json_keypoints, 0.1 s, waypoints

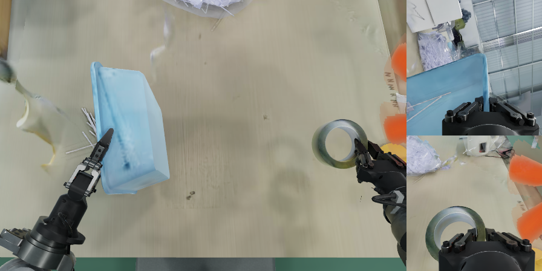R 449 -328 177, 73 0 -68, 0 -100 0, 19. L 437 169 299, 90 -42 5, -15 -21 96, 11. Camera 296 3 853, 24 0 -97, 0 -100 -1
{"right": {"points": [361.6, -327.9, 259.1, 449.3, -308.7, 177.2, 449.3, -347.3, 177.2]}, "left": {"points": [328.8, 220.1, 293.1, 435.0, 165.9, 313.7, 439.7, 172.5, 284.1]}}

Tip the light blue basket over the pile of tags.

{"right": {"points": [361.6, -329.0, 259.1, 449.3, -318.1, 177.3, 449.4, -338.1, 177.3]}, "left": {"points": [324.7, 246.8, 293.4, 431.7, 196.2, 315.4, 434.9, 198.4, 295.8]}}
